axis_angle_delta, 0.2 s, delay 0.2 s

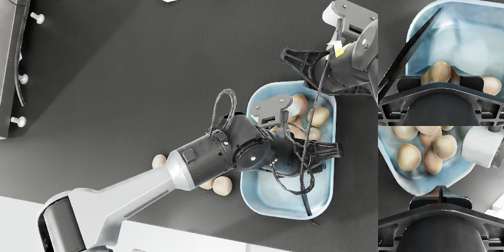R 398 -62 71, 16 60 -79, 23 75 62, 0. L 257 -57 25, 0 -19 -98, -17 97 -19, 34. Camera 172 -218 693, 19 53 -83, 12 -85 -52

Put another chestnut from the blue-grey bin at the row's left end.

right position: -0.1 -0.1 -0.3; rotation: -0.66 0.72 0.20 0.8
left position: -0.1 0.4 6.4; rotation: -0.80 -0.59 -0.02 6.9; gripper: 1.7
